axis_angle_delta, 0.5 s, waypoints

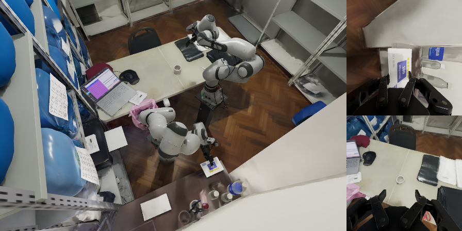R 344 -373 389, 47 1 -88, 2 -100 -1, 89. L -468 194 17, -77 30 -57, -53 19 82, 55. Camera -511 654 1440, 35 -34 -87, -69 -72 0

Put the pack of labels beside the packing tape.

left position: -0.8 0.0 3.5; rotation: -0.51 -0.53 0.68 1.0; gripper: 5.5
